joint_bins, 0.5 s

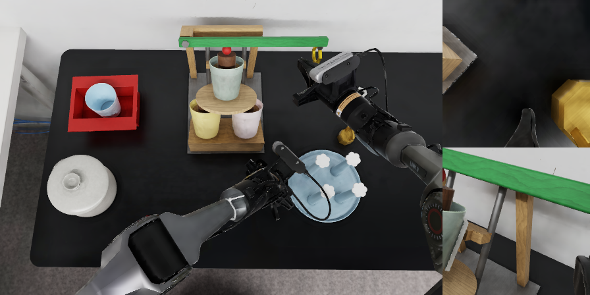R joints 0 119 -61 -45 -41 27, 519 -189 215, 82 47 -34, 50 -87 0, 0. L joints -56 145 -101 6 31 -14, 307 -137 20, 21 -24 -95, -74 -67 0, 61. Camera 149 -6 859, 28 -1 -96, -2 -100 0

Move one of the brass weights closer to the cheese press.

128 128 128 128 128 128 0 128 130 126 128 128 128 153
